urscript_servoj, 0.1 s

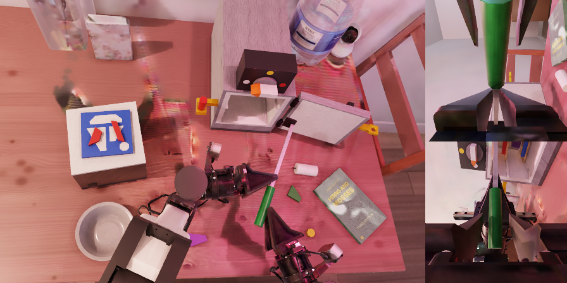R joints 63 97 23 75 45 82, 272 -26 167, 95 33 0, 4 -10 -99, 34. L joints -27 121 54 77 58 -96, 346 -40 172, 7 -99 9, 4 -9 -100, 8. Camera 147 201 847, 38 -16 -91, -6 -99 15
servoj([1.1005, 1.6869, 0.3962, 1.3155, 0.7783, 1.4374]) # right
rq_move(155) # right
servoj([-0.4709, 2.1072, 0.9488, 1.3421, 1.0203, -1.6710]) # left
rq_move(233) # left

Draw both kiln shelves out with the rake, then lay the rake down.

servoj([1.0709, 1.7014, 0.4227, 1.2928, 0.7400, 1.4471]) # right
rq_move(152) # right
rq_move(255) # left
